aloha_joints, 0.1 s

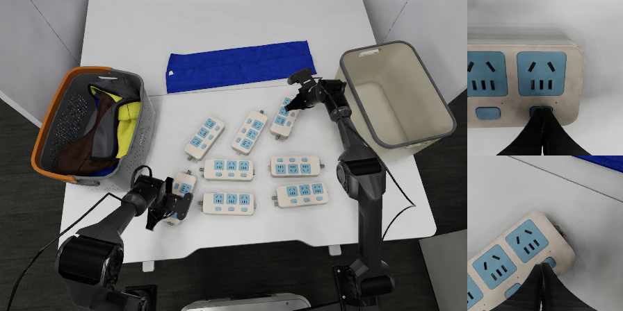R joints 3 146 -130 8 56 -21, 595 -241 68, 39 17 -90, 38 -92 -1, 0. L joints -17 102 -49 5 44 90, 263 236 42, -2 7 -100, -92 39 4, 0. Camera 39 21 1004, 37 -2 -93, -9 -100 -2
[-0.291, 1.772, -0.851, 0.086, 0.768, 1.563, 0.00, 0.046, 2.546, -2.277, 0.147, 0.975, -0.370, 0.00]

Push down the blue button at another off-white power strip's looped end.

[-0.291, 1.797, -0.855, 0.087, 0.773, 1.562, 0.00, 0.106, 2.491, -2.306, 0.151, 1.030, -0.394, 0.00]
